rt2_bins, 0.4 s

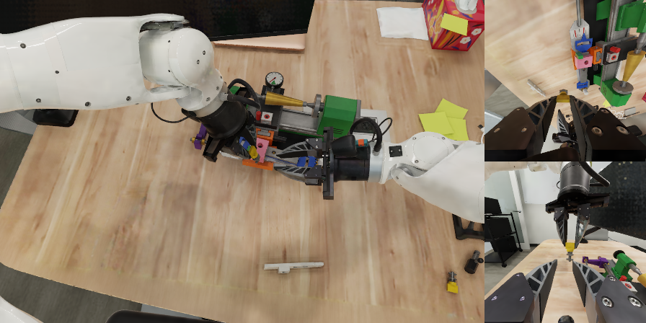R 398 -56 215, -2 98 -21, 100 2 3, 26. L 408 10 236, -1 -45 -89, 94 -31 15, 22. Camera 81 -15 802, 47 6 -88, 13 -99 0

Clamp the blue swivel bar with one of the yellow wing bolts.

0 109 68 105 94 111 170 174 159 139 106 170 131 152 200
